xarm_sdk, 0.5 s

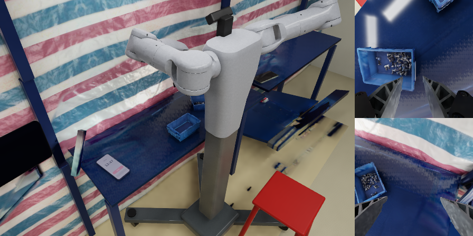R 257 -400 200, 53 23 -82, 39 -92 -1, 82. L 312 -129 98, -14 -22 -97, 56 79 -26, 31. Camera -531 789 968, 55 -53 -64, -70 -71 0
right.set_servo_cartesian([256.9, -399.7, 200.3, -179.6, -35.0, 22.5])
right.set_gripper_position(844)
left.set_servo_cartesian([312.3, -128.5, 98.3, -165.0, 0.4, 144.9])
left.set_gripper_position(322)

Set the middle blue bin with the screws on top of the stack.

left.set_servo_cartesian([304.7, -136.7, 49.4, -165.3, 0.0, 144.4])
left.set_gripper_position(287)
